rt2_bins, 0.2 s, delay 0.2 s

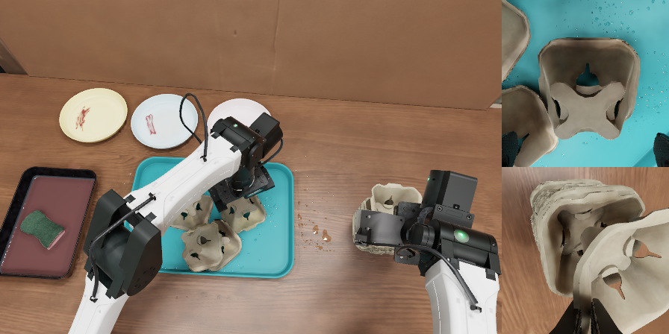R 293 -328 194, 41 -15 -90, 91 -3 42, 8. L 378 -10 93, 1 -1 -100, 51 -86 1, 86. Camera 51 -42 847, 47 2 -88, 7 -100 2

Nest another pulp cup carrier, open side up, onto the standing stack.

0 129 128 121 128 127 128 255 129 127 119 127 127 128 23
